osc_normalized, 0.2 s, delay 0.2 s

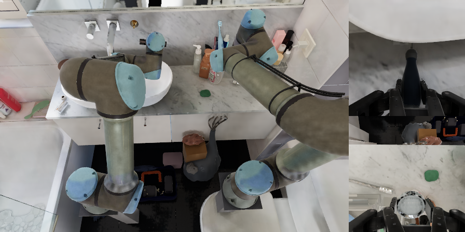R 524 -316 209, 23 0 -97, 0 100 0, 51. L 741 73 188, 76 14 -64, -2 98 18, 34. Camera -199 -24 959, 52 -1 -85, -4 -100 -1

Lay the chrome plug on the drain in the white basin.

[0.000, 0.000, 0.000, 0.000, 0.000, 0.000, 0.76, -0.002, -0.075, 0.004, -0.036, -0.006, -0.018, 1.00]
